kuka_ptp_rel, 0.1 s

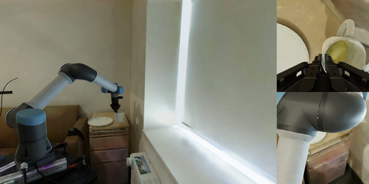R joints -174 -41 65 -114 -95 0, 761 188 146, 0 -8 -100, 10 -99 8, 7. Camera -208 -836 540, 79 60 -13, 60 -80 2

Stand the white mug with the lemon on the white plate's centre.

GRIP(0.5)
